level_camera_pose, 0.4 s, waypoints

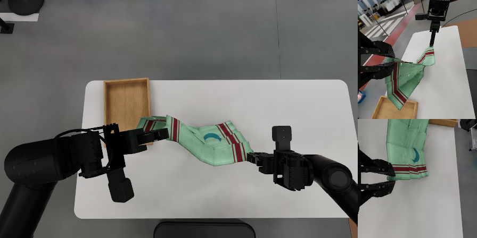R 273 954 114, -17 94 30, 99 16 6, 12. L -43 719 149, 57 76 31, -80 59 1, 12. Camera 1099, 0 97 26, 100 0 0
R568738279483594530599516506012 L489680287557576531420559501012

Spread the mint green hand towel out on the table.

R583721289483593531599516504000 L491684295548583528413549501000
